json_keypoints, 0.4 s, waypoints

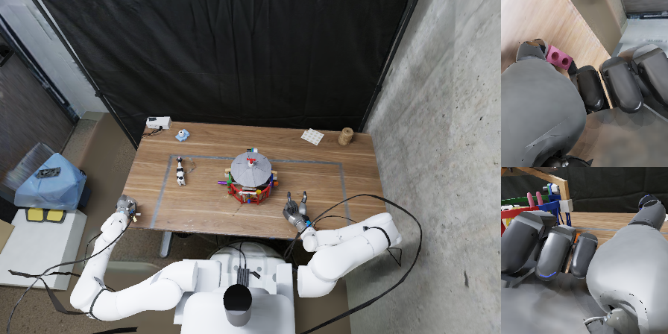R 483 -224 122, 88 12 45, -24 -72 65, 83, tips -84 -118 230, -81 -215 229, -31 -138 134, -12 -143 127, 7 -146 125. L 364 650 38, -4 59 -81, 100 7 1, 31, tips -53 150 220, -53 194 221, -18 147 127, 0 153 117, 17 159 112. Camera -125 -11 1378, 51 2 -86, 5 -100 1
{"right": {"points": [377.1, -238.5, 68.0, 495.2, -186.9, 88.8, 470.9, -260.8, 156.0], "thumb": [-84.5, -117.6, 229.6], "index": [-80.8, -215.5, 229.4], "middle": [-30.6, -137.6, 134.4], "ring": [-12.2, -142.6, 127.0], "little": [6.6, -146.0, 125.5]}, "left": {"points": [368.3, 578.8, 134.8, 389.3, 651.4, 38.2, 338.3, 647.9, 37.9], "thumb": [-52.7, 150.5, 219.8], "index": [-53.4, 193.5, 221.1], "middle": [-17.8, 147.0, 126.6], "ring": [-0.4, 153.0, 117.1], "little": [17.2, 158.9, 112.1]}}

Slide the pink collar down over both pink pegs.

{"right": {"points": [377.0, -238.5, 68.1, 495.4, -186.1, 88.0, 470.6, -261.6, 156.7], "thumb": [-84.5, -118.0, 229.6], "index": [-80.6, -214.7, 229.6], "little": [6.6, -146.2, 125.3]}, "left": {"points": [393.1, 472.5, 255.7, 406.8, 543.7, 159.5, 386.8, 544.5, 159.4], "ring": [-0.4, 152.9, 117.3]}}
